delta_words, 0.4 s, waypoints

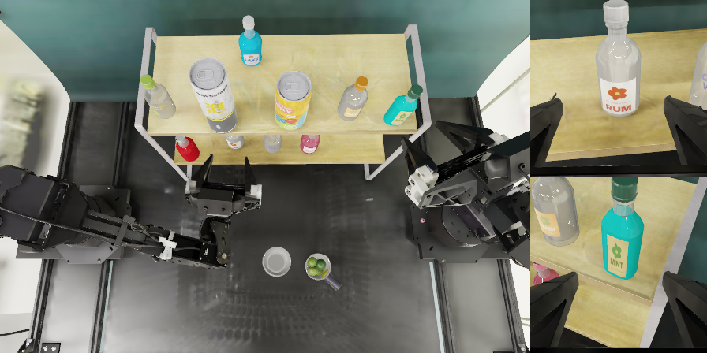R 245 484 202, -36 35 86, 92 -2 40, 59. L -89 666 225, 6 13 99, 100 2 -7, 68. Camera 894, -2 96 27, 100 2 0

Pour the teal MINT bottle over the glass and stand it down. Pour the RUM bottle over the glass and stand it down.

R left 5 up 9 away 3 tipnear 1 cw 1 open 1 L right 3 up 6 away 5 ccw 3 tipright 1
